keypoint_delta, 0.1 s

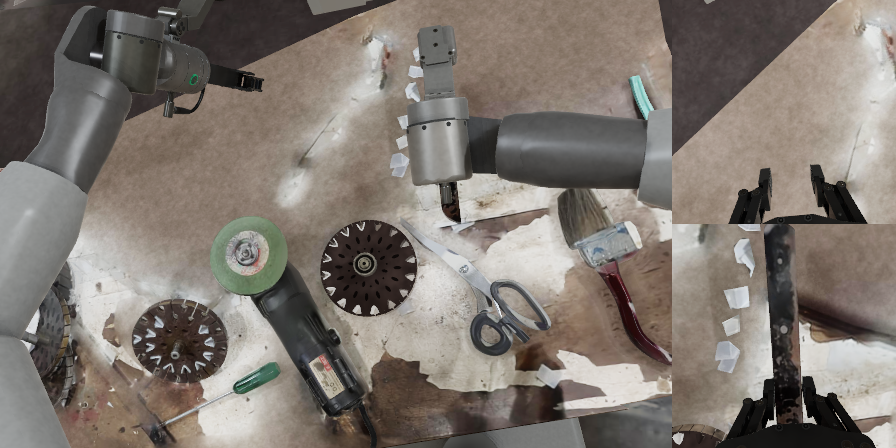R -22 771 305, -1 94 34, 100 -1 5, 25. L -305 728 422, 12 93 36, 95 0 -32, 36. Camera 850, -21 94 26, 97 22 0

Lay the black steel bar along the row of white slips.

R500498516539500506488500497 L500500500504500499496500502
